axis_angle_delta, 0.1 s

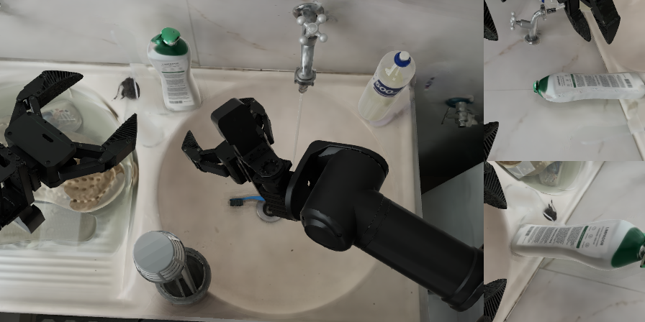R 502 63 104, 62 48 -62, 63 -78 2, 85. L 475 174 302, 78 -52 -36, 56 83 0, 94. Camera 208 -8 997, 23 1 -97, 4 -100 0

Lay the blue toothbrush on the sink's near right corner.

right position: -1.1 -2.9 -1.5; rotation: -0.53 0.32 0.78 5.9
left position: 0.0 0.0 0.0; rotation: -0.24 0.04 -0.97 0.2; gripper: 9.4
